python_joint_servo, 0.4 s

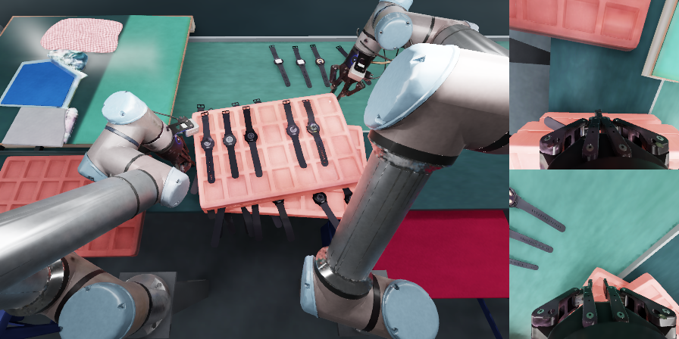R joints 74 -52 75 -94 -78 -147, 661 -300 83, -24 29 -93, -77 -64 0, 25. L joints 64 -89 137 -146 -100 53, 401 201 64, 4 -23 -97, 98 18 0, 0. Camera 73 1 759, 40 -1 -91, -1 -100 1
right.servo_j([1.291, -0.915, 1.305, -1.642, -1.367, -2.571])
right.gripper.move(0.025)
left.servo_j([1.109, -1.551, 2.385, -2.540, -1.749, 0.932])
left.gripper.move(0.000)

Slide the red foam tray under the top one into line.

right.servo_j([1.292, -0.915, 1.314, -1.651, -1.366, -2.568])
left.servo_j([1.114, -1.534, 2.394, -2.568, -1.757, 0.936])
